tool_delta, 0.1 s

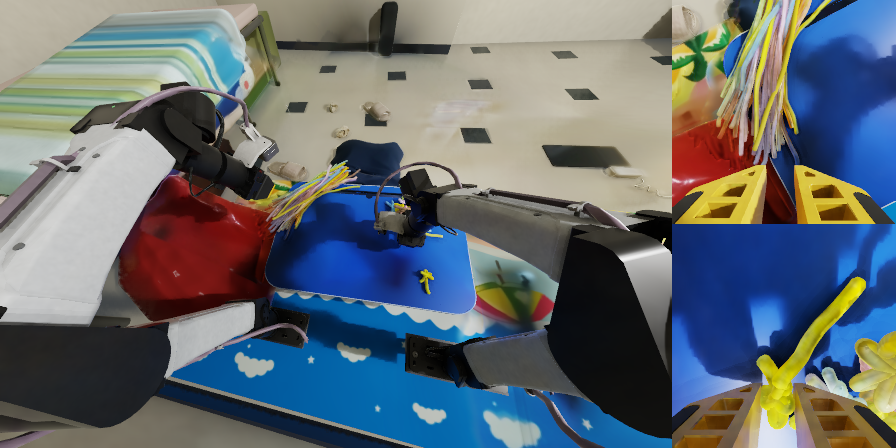R 165 541 226, 0 99 15, 27 -14 95, 16. L -203 352 288, 25 91 34, 82 0 -58, 15. Camera 562, -8 89 45, 100 8 0

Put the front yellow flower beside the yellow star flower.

R501506488498501501496 L500500500500500500499
